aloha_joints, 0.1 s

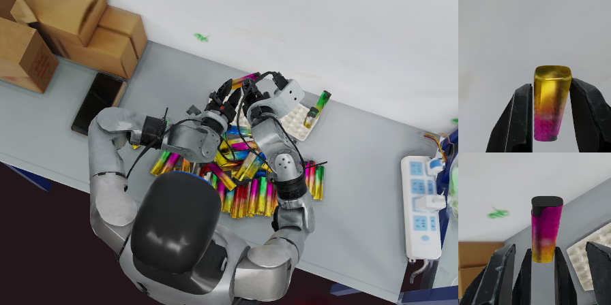R joints -48 -12 14 -12 108 19 -76, 372 -3 186, 72 39 -58, -23 -65 -72, 41. L joints -75 43 -83 -18 110 -40 -70, 379 43 144, 97 -8 -23, 23 66 72, 19. Camera -75 -104 1261, 27 9 -96, 33 -94 0
[-1.317, 0.756, -1.443, -0.319, 1.912, -0.693, -1.227, 0.24, -0.843, -0.210, 0.240, -0.204, 1.881, 0.336, -1.335, 0.50]

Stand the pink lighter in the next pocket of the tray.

[-1.317, 0.756, -1.442, -0.319, 1.912, -0.693, -1.227, 0.00, -0.849, -0.203, 0.252, -0.205, 1.867, 0.335, -1.337, 0.51]
